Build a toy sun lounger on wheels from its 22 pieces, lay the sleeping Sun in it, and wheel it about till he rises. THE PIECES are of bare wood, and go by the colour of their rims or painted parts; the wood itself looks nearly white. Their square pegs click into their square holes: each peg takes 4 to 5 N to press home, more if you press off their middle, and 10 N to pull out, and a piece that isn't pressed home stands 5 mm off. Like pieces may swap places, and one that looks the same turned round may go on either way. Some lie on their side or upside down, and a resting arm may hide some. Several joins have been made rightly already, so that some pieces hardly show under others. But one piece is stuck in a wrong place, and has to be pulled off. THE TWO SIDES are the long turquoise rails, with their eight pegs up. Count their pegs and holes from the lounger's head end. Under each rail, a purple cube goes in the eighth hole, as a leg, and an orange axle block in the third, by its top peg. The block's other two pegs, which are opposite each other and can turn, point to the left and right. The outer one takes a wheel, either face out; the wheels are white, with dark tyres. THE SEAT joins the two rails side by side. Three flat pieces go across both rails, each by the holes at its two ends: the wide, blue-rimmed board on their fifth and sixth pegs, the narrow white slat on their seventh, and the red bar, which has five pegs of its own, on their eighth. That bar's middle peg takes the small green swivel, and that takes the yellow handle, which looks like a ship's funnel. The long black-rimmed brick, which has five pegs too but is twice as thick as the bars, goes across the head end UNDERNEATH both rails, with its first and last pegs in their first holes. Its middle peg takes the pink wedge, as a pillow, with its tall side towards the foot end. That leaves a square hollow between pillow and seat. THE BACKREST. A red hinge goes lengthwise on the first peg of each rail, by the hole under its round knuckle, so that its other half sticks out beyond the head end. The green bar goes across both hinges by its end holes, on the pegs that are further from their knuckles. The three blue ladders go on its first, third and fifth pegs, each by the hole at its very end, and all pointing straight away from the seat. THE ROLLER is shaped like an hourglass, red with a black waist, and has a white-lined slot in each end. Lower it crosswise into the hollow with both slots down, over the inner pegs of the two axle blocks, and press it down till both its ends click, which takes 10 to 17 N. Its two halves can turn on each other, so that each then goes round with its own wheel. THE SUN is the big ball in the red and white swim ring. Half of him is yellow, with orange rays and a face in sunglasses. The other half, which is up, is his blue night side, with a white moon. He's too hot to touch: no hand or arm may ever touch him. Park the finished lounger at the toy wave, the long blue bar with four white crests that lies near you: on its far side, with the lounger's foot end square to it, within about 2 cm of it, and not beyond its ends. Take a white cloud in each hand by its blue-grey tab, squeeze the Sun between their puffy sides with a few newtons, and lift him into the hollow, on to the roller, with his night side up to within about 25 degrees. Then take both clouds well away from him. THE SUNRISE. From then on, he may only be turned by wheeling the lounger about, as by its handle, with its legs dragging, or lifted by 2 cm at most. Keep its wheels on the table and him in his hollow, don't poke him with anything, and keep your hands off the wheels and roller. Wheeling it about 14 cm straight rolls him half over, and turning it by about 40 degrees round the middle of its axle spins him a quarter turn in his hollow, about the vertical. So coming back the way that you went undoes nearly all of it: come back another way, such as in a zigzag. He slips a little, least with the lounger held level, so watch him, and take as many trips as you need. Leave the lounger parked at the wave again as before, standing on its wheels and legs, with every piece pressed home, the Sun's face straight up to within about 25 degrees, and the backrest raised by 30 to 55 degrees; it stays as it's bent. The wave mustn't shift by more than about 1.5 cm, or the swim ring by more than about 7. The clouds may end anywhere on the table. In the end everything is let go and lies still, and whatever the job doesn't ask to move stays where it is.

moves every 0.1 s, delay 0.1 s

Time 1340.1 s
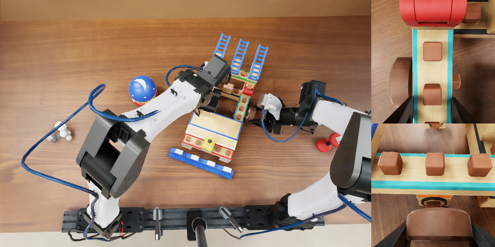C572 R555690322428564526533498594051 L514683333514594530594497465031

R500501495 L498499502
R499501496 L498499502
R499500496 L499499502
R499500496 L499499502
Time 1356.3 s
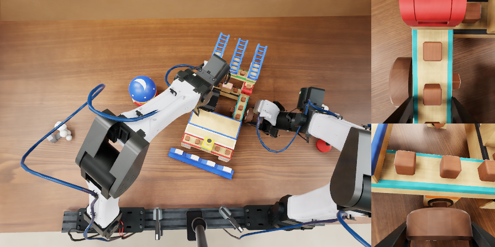C572 R553690322432564536533483593051 L514683334513594531594498465031

R507505501
R506505501 L502500500
R506505501
R506504501
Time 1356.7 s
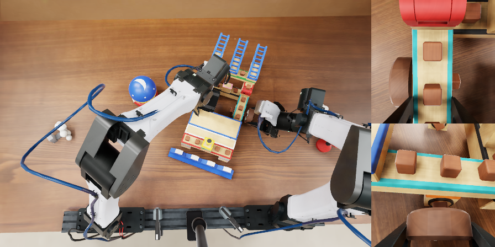C572 R553690322430562536533484593051 L514683334513594530594498465031

R506504501
R506504501
R506504501
R505504501
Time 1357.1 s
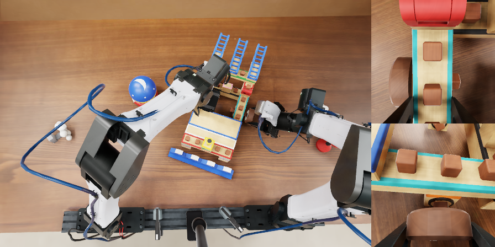C572 R554690321430562536533483593051 L514683334514594530594497465031

R505503502
R504502502
R503501502
R503500502
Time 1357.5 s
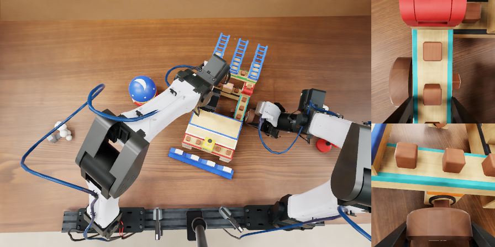C572 R554691321430562536533484593051 L514683333514594530594497465031

R503500502
R502500502
R502500502
L499500502
L498500502
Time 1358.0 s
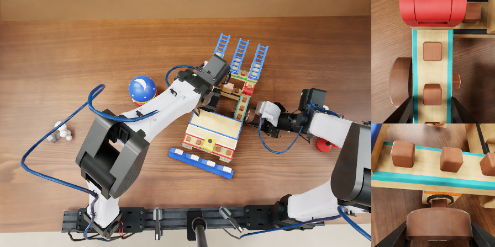C572 R554691322431563536533483593051 L514683333515594530594496465031

L498500502
L499500502
R504499498 L499500502
R507498497 L498500502
R508497497
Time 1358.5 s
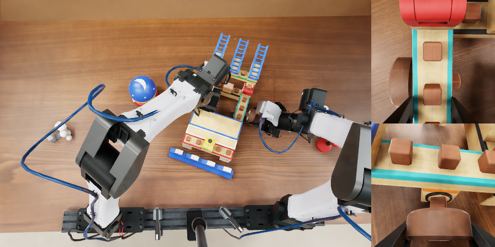C572 R555691322431563536534484593051 L514683333514594530594497465031

R507496498502499499490
R506496497
R506495498502499498490
R505495499503499498490
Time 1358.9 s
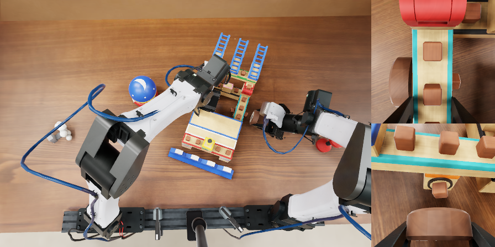C572 R558691320432564535534485593051 L514683334514594530594497465031

R503495501503499499490
R502495501503499499490
R501495501503499499490
R500495501503499499490
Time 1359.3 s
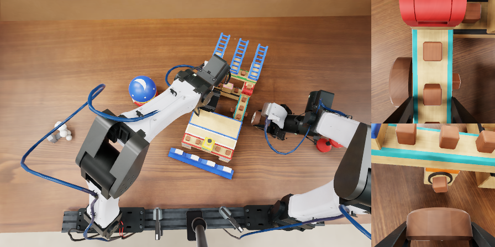C572 R559691320432564536534484593051 L514683334514594530594498465031

R500495501
R500495501
R500495501
R500496501
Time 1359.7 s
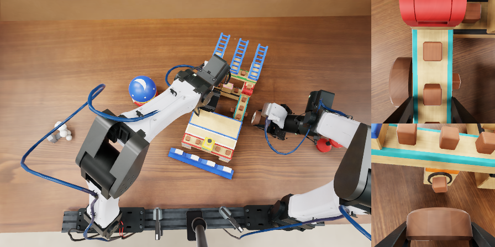C572 R559691320432564536533483593051 L514683334514594530594498465031

R499498500
hold
hold
hold
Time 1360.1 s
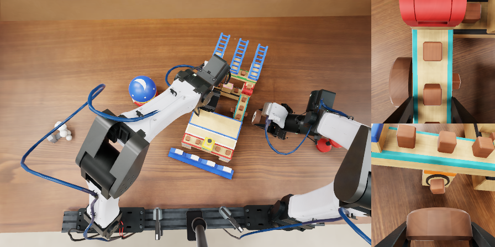C572 R559690320433564537533482593051 L514683334514594530594498465031

hold
R495501500501499500490
R491501501503499500490
R492501501
R489504497501500501490
R488506496500501501490
R486506495500501501490
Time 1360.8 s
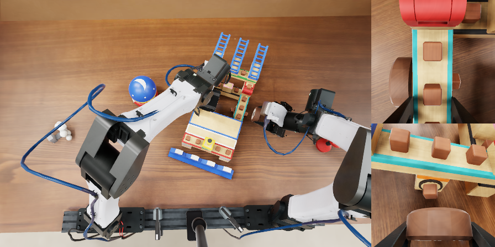C572 R559689323434563541532474591051 L514683334514594531594498465031

R487506495499501501490
R489506495499501501490
R493507495
R495506494497501501490
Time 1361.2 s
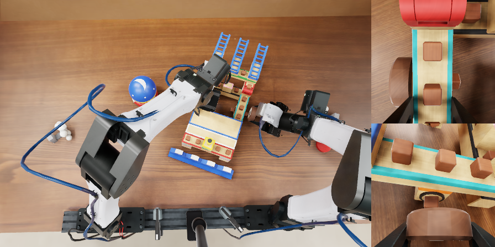C572 R556689323434561543531470590051 L514683334514594531594498465031

R496506494497501501490
R496506494497501500490
R496506494497501500490
R496506494497501501490
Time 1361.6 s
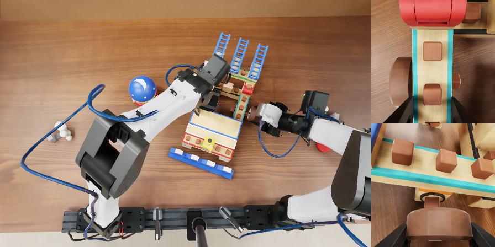C572 R555690323434561543532470590051 L514683334514594531594498465031

R497504495
R498503497
R499501499
hold
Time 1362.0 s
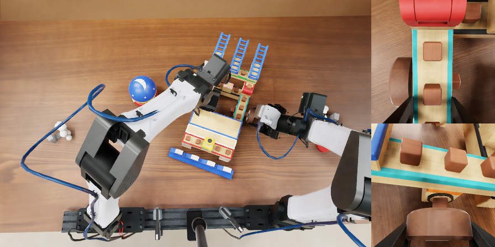C572 R555691322434562542533473591051 L514683334514594531594498465031

hold
R499500501
R498500501
R497500502
R497500501499499500490
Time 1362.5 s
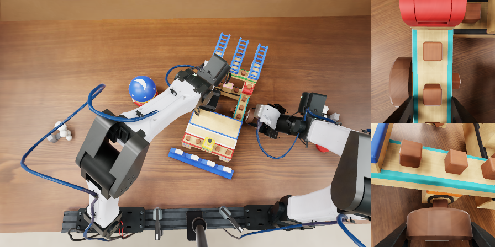C572 R554691322434562542533473591051 L514683334514594531594498465031

R497500501
R497500501
R497499502
R498499502
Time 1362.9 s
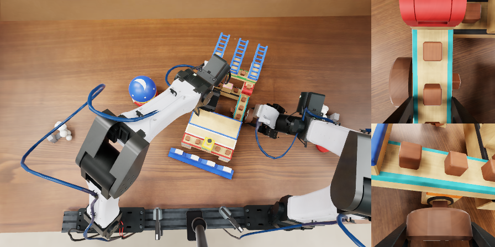C572 R554691322434562542532473591051 L514683334513594530594498465031

R498499502
R498498502
R498498502
R498498502
R498498502
R499498502
R499498502
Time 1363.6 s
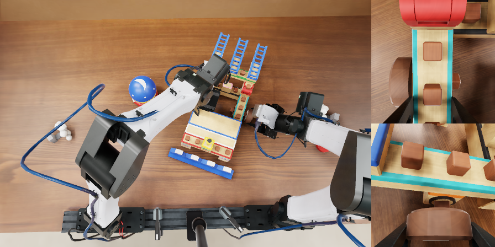C572 R553691322434563541532474591051 L514683334513594531594498465031

R499498502
R499498502 L502500499
R499499502
L502501499
L502501498
L502501498
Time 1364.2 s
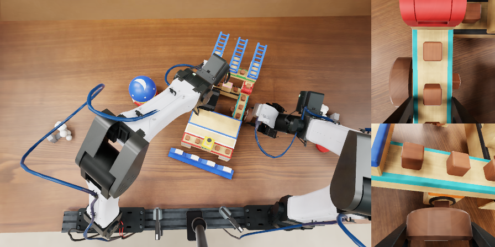C572 R553691322434563541532474591051 L513683334513594531594498466031

L502501498
R502499500 L502501498
R506498500501500501490 L502501498
R508497501 L502501498
R508497501502500500490 L502501498
R506497501503500500490 L501501498
R505498501503500499490
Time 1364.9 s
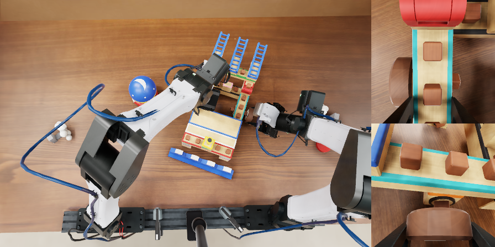C572 R554690322433562541532475591051 L514683334514594531594497466031

R505499500
R505499500
R505499500
R504499500
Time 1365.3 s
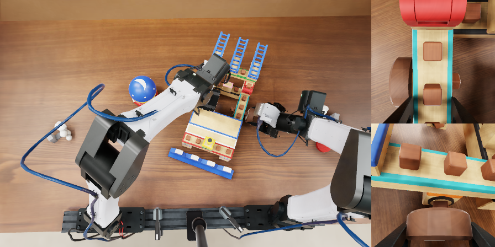C572 R554690323433561541532474591051 L514683334514594531594497465031

R503500500
L498501500
L498501500
L498501500
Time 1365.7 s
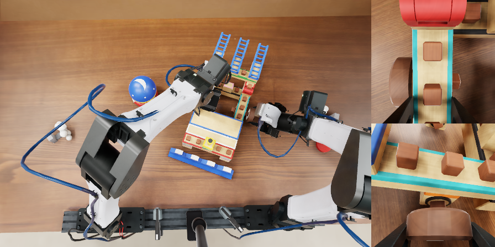C572 R555690323433561542532473591051 L514683334514594531594497465031

L498501500
L498501500
L498501501
R500500499502500498490 L498501500
R499500499505500497490 L498501500
R499500497508500496490 L498501500
R498502494507500496490 L498501501
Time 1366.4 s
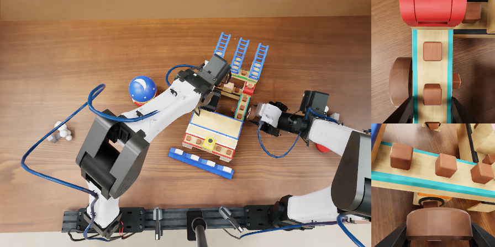C572 R555689324434560546531467589051 L515683334514594530594497465031

R498503493505500496490 L498501501
R499505494503500497490 L498501501
R499506495 L498501501
R499507495 L498500501
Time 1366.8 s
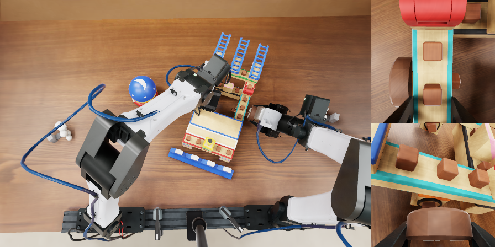C572 R555688324436557551530458586051 L515683334515594530594497465031

R499506495 L498500501
R499506495 L498500501
R499506495 L498500501
R500505497
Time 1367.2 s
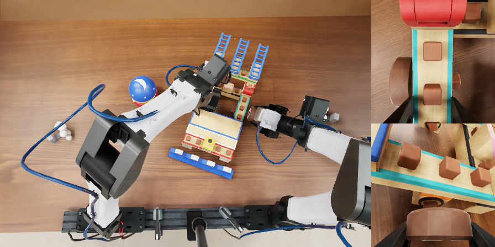C572 R555689323436558551530458586051 L514683333514594530594497465031

R500503498
R500502499
hold
hold
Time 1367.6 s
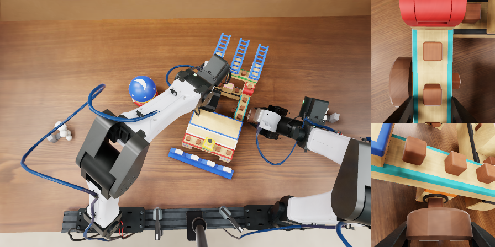C572 R555689322437559551530459586051 L514683333514594530594497465031

hold
R499500499
R498500499
R498500499
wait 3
R498499500
R497499501
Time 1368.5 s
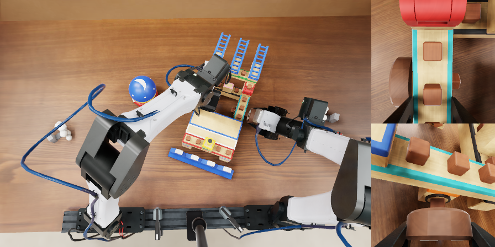C572 R555690322437559550530458586051 L514683334514594530594498465031

R497499501
R497500501
R497500501
R496500500
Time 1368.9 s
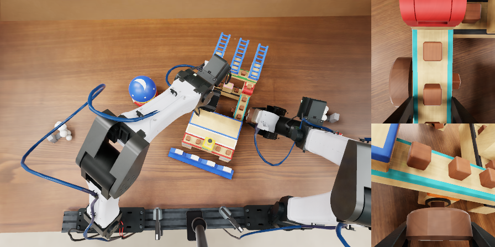C572 R554690323437559551529457586051 L514683334514594531594498465031

R497499500
R497499500
R497499499498500502490
R497499499
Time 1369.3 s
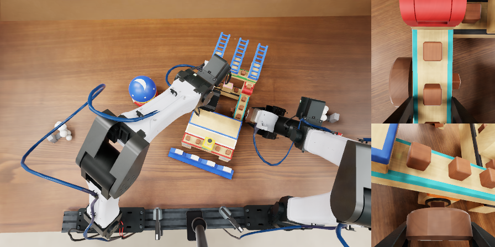C572 R554690323438560551529457586051 L514683334513594531594498465031

R498499500
R498499500
R498498500
R498498500
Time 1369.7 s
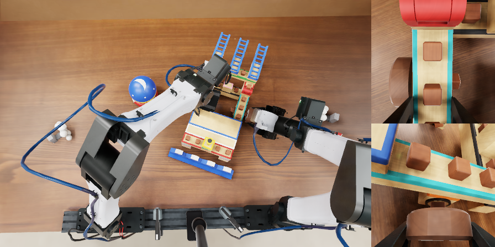C572 R554690323438560550530458586051 L514683334513594531594498465031

R498498501
R499497502
R499497502
R499497502
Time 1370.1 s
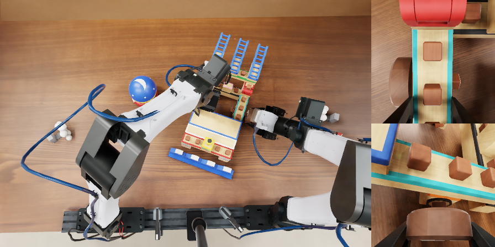C572 R554690322438560550530459586051 L514683334513594531594499465031

R499497502
R499497502
R502499501
R504500500502500501490
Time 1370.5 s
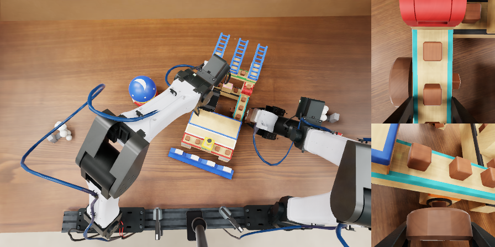C572 R554690322437560550530459586051 L514683334513594530594498465031

R504501500
R505502498502501502490
R506504496
R505506495
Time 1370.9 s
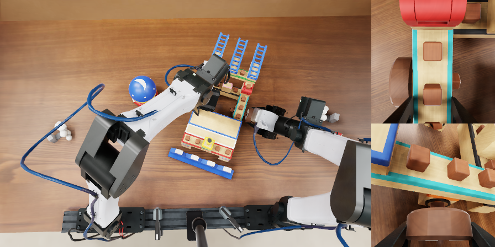C572 R554689323436558551530458585051 L514683334514594530594498466031

R504508493
R504509493
R504510493
R504509493
R503510493
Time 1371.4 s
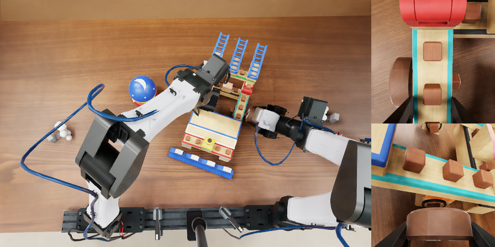C572 R554688323436557551531458585051 L514683334514594530594497466031

R503510494
R503509495
R503506497
R503503499 L499500502
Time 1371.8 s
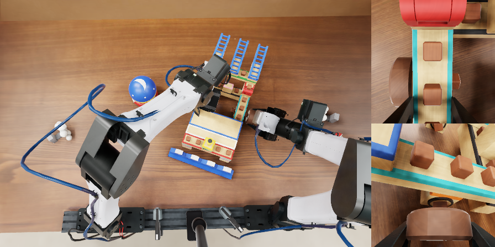C572 R554690321435557551531458586051 L514683333514594530594497465031

R502502500 L498500502
R502501501 L498500502
R502501501 L498500502
R502501501 L498500502
L498500502
L498500502
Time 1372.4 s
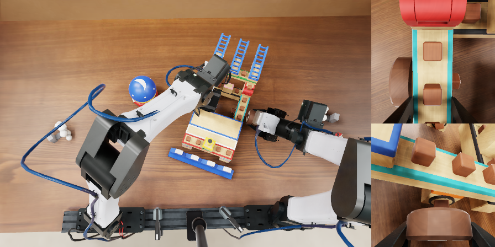C572 R555690321436557551531458586051 L514683333514594530594497465031

L498500502
L498500502
L499500501
hold
R500498500
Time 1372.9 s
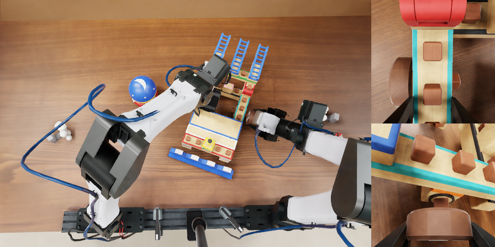C572 R555691321436558551531458586051 L514683333514594530594497465031

R500498500
R500498500
R500498501
R500498501
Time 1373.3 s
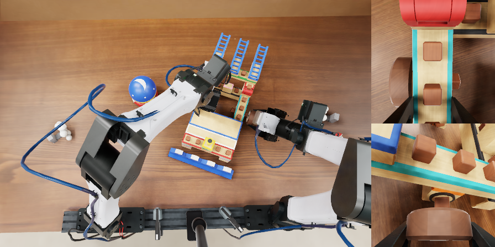C572 R555691321436558551531459586051 L514683334514594530594498465031

R500498501
R501498501
R501498501
R500498501
R500498502
R500498502
R500498502
R500498502
R500498502
R498497503
R496496503500499500490
R496497503
R498497504
R498497503
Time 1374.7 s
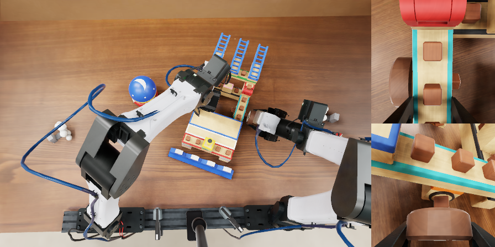C572 R555691321436558551531459586051 L514683334514594530594498465031

R498498502
R498498501
R498498501
R498498502
R499498502
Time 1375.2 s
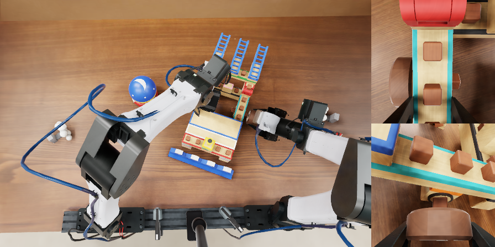C572 R555690322436558551531459586051 L514683334514594530594498465031

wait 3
R501502499
R502502499
R502502499
R502502499
R501502499
R501502499
R501502499
R501502499
R500502499
R500502499
R500502499
R500502499
R500502499
hold
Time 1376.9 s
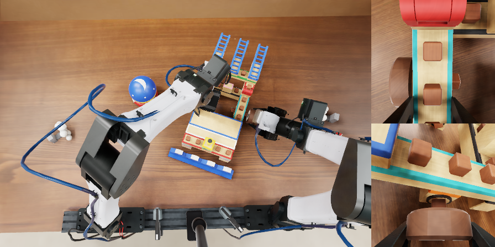C572 R555690322436558550531459586051 L514683334514594530594498465031

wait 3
R498500500
R496500500
R495500500
R494500500
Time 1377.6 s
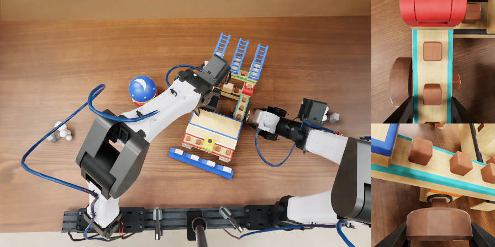C572 R555690322436558551530458586051 L514683334514594530594498465031

R494501499
R493502498498500501490
R494502498
R495502497
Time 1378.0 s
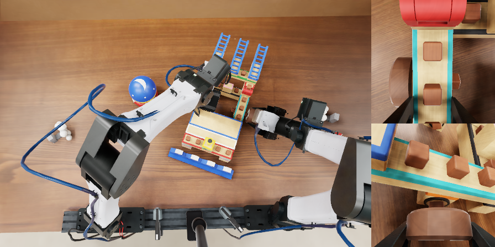C572 R554690323436557551530458585051 L514683334514594530594498465031

R495502497
R495502497
R495502498
R496502497
R496502497
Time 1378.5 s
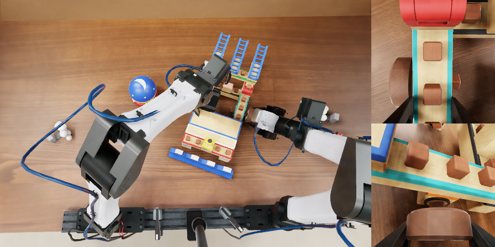C572 R554690323437558551531458586051 L514683334513594531594498465031

R497501497
R497501496
R498501496
R498501497
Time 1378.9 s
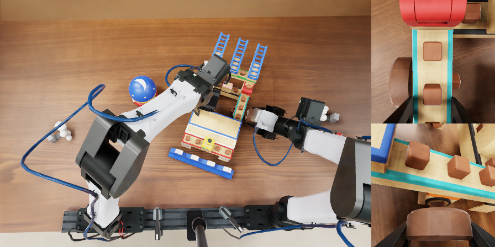C572 R554690323437558551531459586051 L514683334513594531594498465031

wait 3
R502500500
R505500501501500500490
R505500501
R506500501502500500490
R507501502
R506501502
R506501502
